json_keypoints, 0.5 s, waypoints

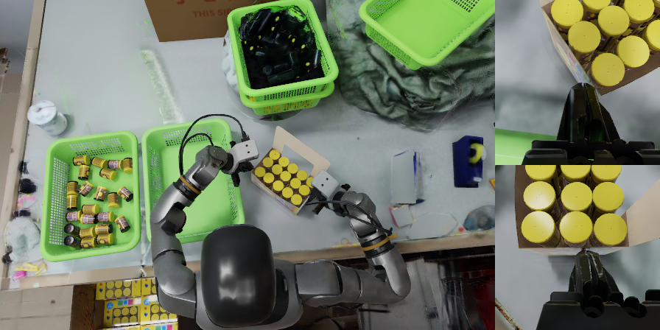R 234 -207 79, 43 41 -80, 70 -71 1, 0. L 331 -37 80, 9 -62 -78, -98 -20 4, 0. Camera -21 -8 1009, 36 -2 -93, -9 -100 -1
{"right": {"points": [182.1, -256.5, 175.3, 226.5, -199.8, 78.8, 240.5, -214.1, 78.9]}, "left": {"points": [319.8, 36.7, 174.2, 321.0, -39.2, 80.7, 340.6, -35.2, 79.8]}}

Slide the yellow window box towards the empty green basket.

{"right": {"points": [210.2, -285.2, 173.3, 261.8, -222.6, 84.3, 275.6, -237.1, 84.4]}, "left": {"points": [310.8, 45.3, 183.0, 309.3, -30.3, 89.3, 328.7, -25.8, 87.5]}}
